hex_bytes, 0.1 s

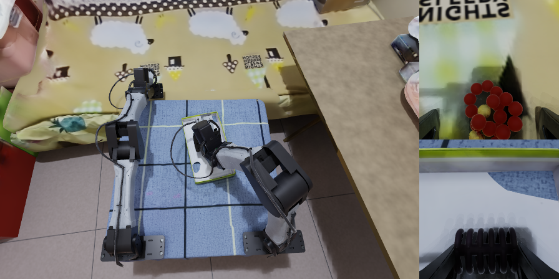R -9 779 406, -17 69 70, 97 -1 25, 45. L -269 846 685, -3 73 69, 100 0 4, 78. Camera 865, 1 90 44, 100 -2 0

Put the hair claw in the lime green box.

8008008008008008008F680080080080080080034A
